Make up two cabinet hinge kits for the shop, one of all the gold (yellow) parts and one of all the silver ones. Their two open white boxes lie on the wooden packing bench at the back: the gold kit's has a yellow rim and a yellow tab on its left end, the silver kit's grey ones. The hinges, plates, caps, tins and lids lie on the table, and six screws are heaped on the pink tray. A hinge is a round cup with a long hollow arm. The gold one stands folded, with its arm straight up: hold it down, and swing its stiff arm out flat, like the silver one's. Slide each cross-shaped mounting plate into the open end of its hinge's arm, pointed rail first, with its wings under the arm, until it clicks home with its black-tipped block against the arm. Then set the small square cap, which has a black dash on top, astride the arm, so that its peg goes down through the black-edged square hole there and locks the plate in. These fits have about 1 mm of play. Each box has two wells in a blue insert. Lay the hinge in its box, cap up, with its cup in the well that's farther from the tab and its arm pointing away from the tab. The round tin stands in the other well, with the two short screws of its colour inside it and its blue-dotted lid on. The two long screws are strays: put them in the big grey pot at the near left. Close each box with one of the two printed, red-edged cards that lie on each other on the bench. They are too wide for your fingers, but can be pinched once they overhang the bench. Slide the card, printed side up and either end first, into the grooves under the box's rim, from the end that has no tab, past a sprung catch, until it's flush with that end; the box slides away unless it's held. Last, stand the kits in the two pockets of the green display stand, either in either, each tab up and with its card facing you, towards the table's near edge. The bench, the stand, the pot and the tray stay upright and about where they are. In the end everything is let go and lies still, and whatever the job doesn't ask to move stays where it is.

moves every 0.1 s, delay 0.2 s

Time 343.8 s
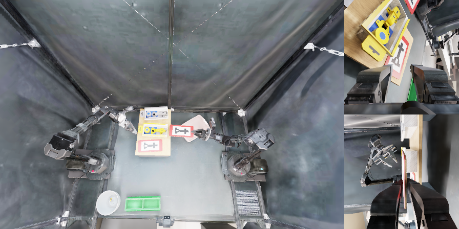C563 R538739341404502529502600497003 L451732337576550459473583550031

R498502499 L491506507487484486500
R498501499 L491507507487484487500
R498500500 L492507507487484487500
L493508507487484487500
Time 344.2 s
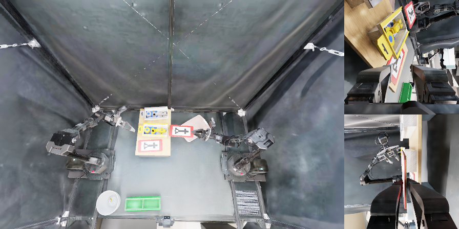C563 R538739341404503529502600497003 L447735340589532469478592532031

L494509507487483486500
L496510506488485488500
L499509504490488490500
L500507502492491491500
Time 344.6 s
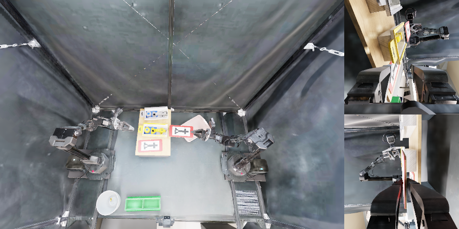C563 R538739341404503528502600497003 L445738344597516484486598514031

L500505500494493493500
L502504499495495494500
L504504499496496494500
L505504497497496494500
